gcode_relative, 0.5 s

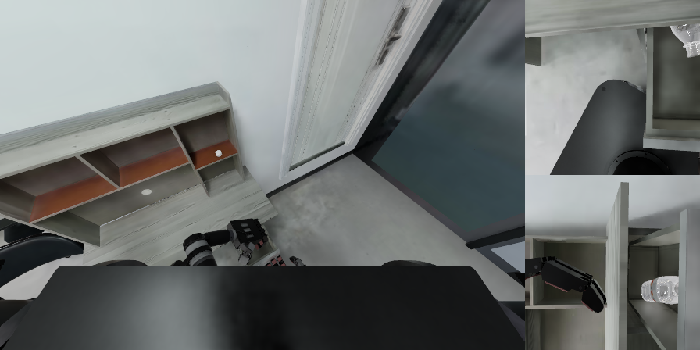R 288 -114 329, 85 -39 -35, 18 85 -49, 105, tips -33 87 166, 38 199 218, 34 226 194, 34 246 163. L 294 83 435, -61 -51 -60, -70 -1 72, 94, tips -29 -95 161, 10 -194 196, 5 -219 172, 3 -235 141. Base. Camera 113 0 1264, 61 1 -79, 0 -100 -1

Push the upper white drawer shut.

T1 G91 G1 X23.1 Y13.6 Z0.1 A0.0 B0.0 C0.0 S105.0
T2 G91 G1 X-2.9 Y8.7 Z2.6 A0.0 B0.0 C0.1 S93.8
